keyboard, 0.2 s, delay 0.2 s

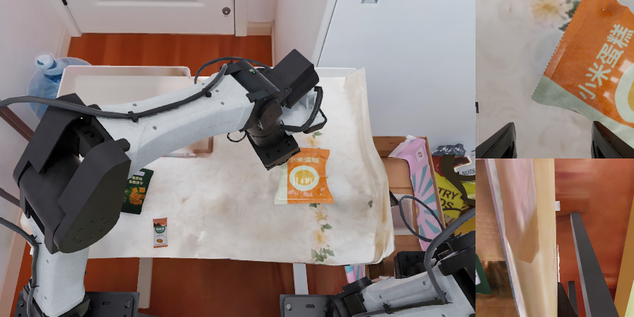R 332 796 92, -1 100 4, -1 4 -100, 4. L 72 640 322, 24 96 14, 45 1 -89, 53. Camera 707, 0 91 42, 100 0 0

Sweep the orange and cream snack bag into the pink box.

R> x4 L> a6 f18 s6 k1 e7 j1
